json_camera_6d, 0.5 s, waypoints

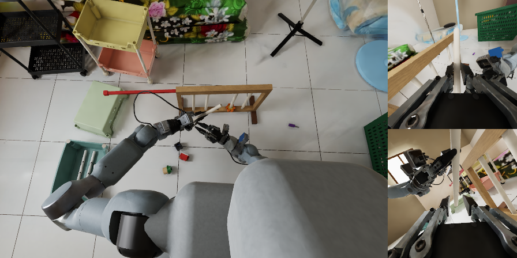R 19 -17 1030, -88 -47 -10, 26 -64 73, 33. L 54 -70 968, 86 -35 37, 40 91 -8, 15. Camera 1201, 0 -28 -96
{"right": {"position": [0.019, -0.017, 1.030], "rotation": [0.406, -0.610, -0.681, 0.260, -0.637, 0.726], "gripper": 0.033}, "left": {"position": [0.054, -0.070, 0.968], "rotation": [0.311, -0.224, -0.924, 0.405, 0.910, -0.084], "gripper": 0.015}}

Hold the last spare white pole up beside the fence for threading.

{"right": {"position": [-0.014, -0.033, 1.029], "rotation": [0.403, -0.612, -0.681, 0.260, -0.637, 0.726], "gripper": 0.034}, "left": {"position": [0.053, -0.071, 0.968], "rotation": [0.312, -0.223, -0.923, 0.405, 0.910, -0.083], "gripper": 0.000}}
